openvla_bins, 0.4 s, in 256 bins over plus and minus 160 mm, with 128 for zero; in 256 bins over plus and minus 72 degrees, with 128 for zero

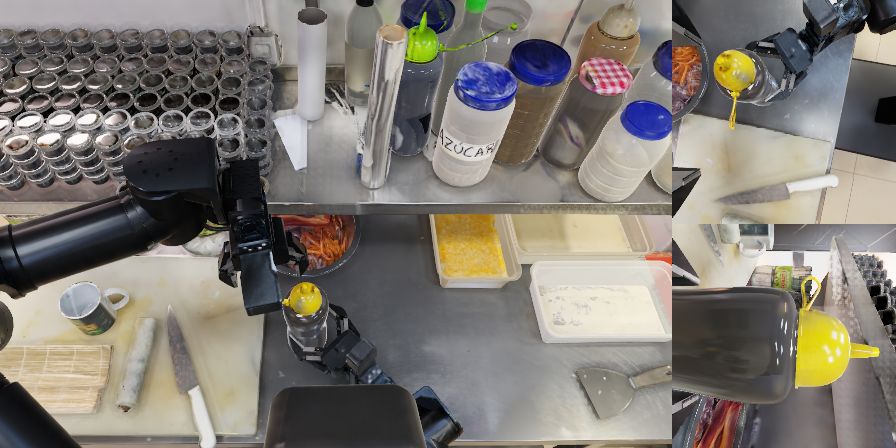R -58 193 1005, -71 -59 38, 70 -62 36, 85. L -110 83 807, 1 56 83, -98 16 -10, 93. Camera 1053, 0 -56 -83

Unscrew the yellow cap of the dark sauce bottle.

128 127 127 128 128 128 164 167 126 145 130 147 156 187
